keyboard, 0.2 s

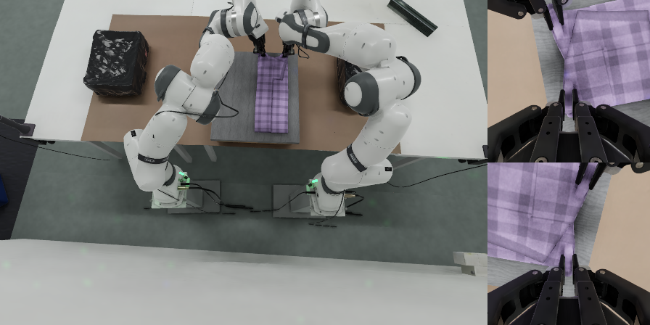R 202 982 815, -9 100 1, -15 -2 99, 11. L 95 981 821, 34 94 -6, -23 2 -97, 12. Camera 1101, 0 97 25, 100 0 0

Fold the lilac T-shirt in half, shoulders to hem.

R> a1 r36 s15 i3 e2 x11 L> r35 s15 i3 q1 l1 x11
